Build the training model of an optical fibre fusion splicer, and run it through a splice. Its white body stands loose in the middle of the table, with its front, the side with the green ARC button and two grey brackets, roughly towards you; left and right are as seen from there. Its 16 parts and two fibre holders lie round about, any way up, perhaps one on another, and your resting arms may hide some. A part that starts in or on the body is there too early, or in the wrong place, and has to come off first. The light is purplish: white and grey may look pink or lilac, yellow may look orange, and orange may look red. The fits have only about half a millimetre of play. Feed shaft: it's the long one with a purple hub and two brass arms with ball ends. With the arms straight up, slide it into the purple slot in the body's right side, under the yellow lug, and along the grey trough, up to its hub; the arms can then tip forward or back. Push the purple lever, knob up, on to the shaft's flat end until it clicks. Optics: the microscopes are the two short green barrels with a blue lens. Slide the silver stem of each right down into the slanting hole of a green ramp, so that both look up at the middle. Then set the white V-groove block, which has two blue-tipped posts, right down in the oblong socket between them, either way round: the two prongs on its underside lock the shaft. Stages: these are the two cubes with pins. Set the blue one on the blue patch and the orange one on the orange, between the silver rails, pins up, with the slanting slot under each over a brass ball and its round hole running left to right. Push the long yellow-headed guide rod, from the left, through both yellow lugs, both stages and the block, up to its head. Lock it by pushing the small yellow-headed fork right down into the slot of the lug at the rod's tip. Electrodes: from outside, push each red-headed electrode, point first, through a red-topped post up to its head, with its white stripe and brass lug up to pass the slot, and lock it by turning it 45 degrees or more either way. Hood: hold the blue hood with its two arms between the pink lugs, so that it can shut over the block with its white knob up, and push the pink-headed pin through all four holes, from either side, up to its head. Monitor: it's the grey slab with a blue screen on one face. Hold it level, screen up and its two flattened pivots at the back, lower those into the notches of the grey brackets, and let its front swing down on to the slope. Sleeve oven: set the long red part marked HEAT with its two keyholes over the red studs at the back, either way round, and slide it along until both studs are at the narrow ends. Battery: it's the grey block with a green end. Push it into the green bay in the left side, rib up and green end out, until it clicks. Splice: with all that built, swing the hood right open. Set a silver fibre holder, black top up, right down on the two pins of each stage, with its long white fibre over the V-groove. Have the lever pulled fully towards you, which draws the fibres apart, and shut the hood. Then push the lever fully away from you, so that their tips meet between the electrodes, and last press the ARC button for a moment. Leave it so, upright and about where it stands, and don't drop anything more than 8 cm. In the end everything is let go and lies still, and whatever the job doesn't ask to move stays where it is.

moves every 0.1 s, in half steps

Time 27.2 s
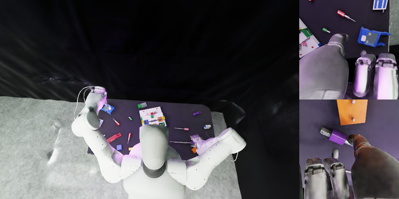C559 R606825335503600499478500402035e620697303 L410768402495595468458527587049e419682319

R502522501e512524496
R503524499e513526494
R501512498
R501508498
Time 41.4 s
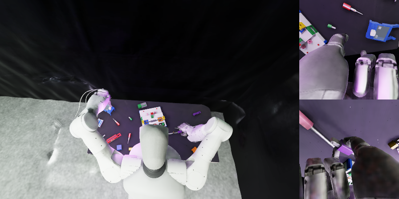C559 R581815356502600500514499401018e602689316 L419770402498597476464522591049e417681317

R506486515 L520502503505504498500
R507486517499498502500 L520504503505504498500
R508486520 L525506502506504496500
R508486520 L525506500506506496500
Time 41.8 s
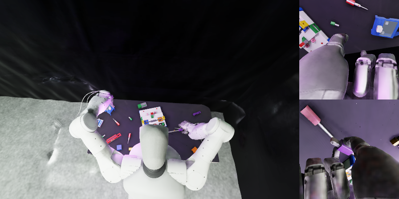C559 R583812360502600499515499401018e602687315 L424771403500598480467519593049e417681317

R508486520 L525504500506506496500
R508484520 L527504503508504496500
R508484520499498502500 L527506503508504496500
R507486522 L527506503506504496500
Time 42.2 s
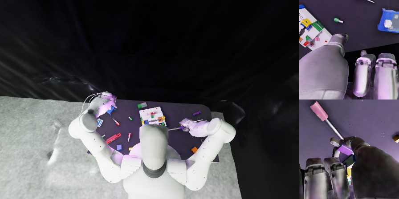C559 R585809365501600499516499401018e603686313 L430772403503599485471515595049e416681316

R507490517 L521504501505504498500
R507490517 L521504501505504498500e487510495
R508490520 L525504502506504496500e486512497
R509492522497498501500 L525508500506504496500
